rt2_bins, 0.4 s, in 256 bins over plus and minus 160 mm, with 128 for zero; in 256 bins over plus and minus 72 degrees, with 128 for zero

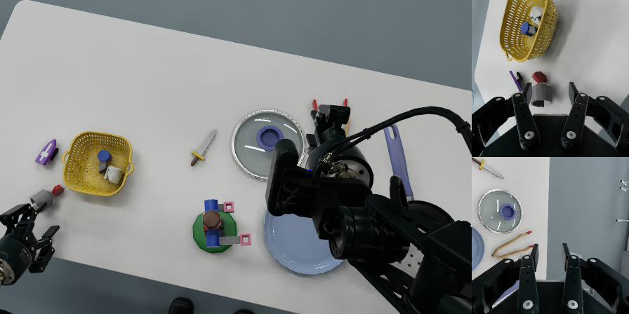R 458 -104 348, 68 18 -71, 72 1 69, 37. L 266 385 55, 71 -5 -70, -66 -38 -65, 58. Camera 205 -28 992, 27 5 -96, 19 -98 0

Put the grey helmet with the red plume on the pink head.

0 128 128 128 128 128 128 147 129 150 129 136 133 140 85
